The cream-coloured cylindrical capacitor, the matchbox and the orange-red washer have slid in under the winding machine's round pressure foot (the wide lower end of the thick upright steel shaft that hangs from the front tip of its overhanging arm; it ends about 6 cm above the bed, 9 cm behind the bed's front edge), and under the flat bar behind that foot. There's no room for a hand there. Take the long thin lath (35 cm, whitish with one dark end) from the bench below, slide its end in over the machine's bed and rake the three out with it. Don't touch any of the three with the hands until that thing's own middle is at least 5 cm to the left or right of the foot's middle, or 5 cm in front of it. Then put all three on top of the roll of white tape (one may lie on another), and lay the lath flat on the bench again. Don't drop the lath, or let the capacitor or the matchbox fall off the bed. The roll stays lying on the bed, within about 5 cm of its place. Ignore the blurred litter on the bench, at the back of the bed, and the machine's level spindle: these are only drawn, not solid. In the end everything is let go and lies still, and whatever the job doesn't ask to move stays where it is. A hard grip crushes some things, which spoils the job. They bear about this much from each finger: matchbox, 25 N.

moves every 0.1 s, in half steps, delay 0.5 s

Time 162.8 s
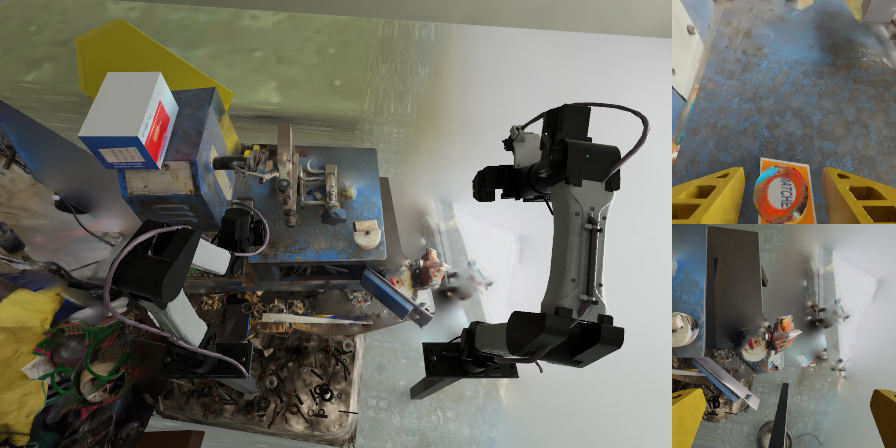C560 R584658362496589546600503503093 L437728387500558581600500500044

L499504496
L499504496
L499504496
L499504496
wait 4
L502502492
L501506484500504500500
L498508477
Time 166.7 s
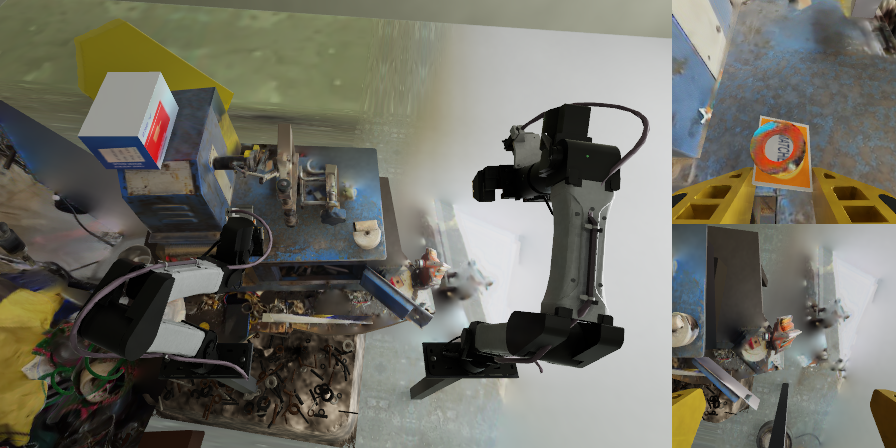C560 R584658362496589546600503503093 L440719373495560580600505503031

L638472494516468483500
L641476497516468481500
L645478499516470483500
L649482498515472485500
L651484509516476483500
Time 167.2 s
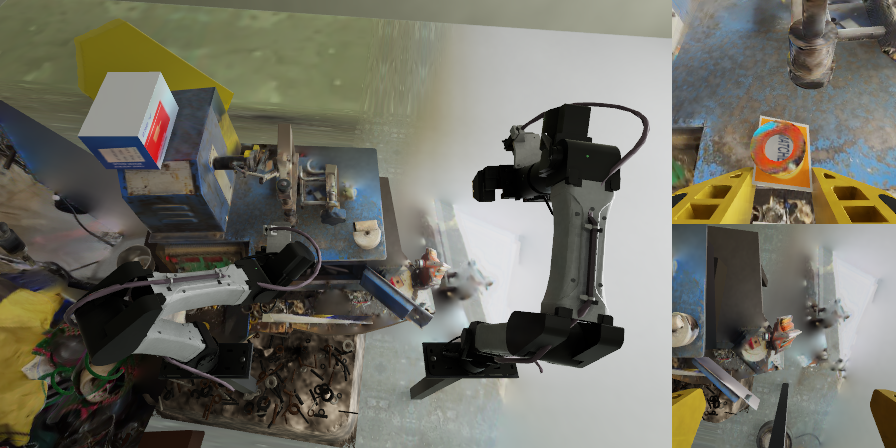C560 R584658362496589546600503503093 L465713358491562578600509504031

L649488519516480481500
L624492542516484479500
L598496562516488479500
L561500563515490485500
L537502562514492492500
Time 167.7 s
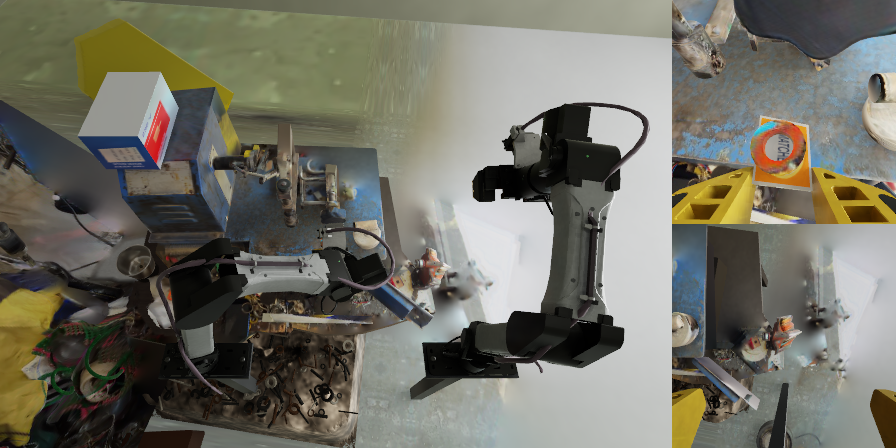C560 R584658362496589546600503503093 L495710355482562576598509516031

L513506547511492498500
L504508531507494503500
L500510520507496505500
L499510518507496505500
L497512516507496507500
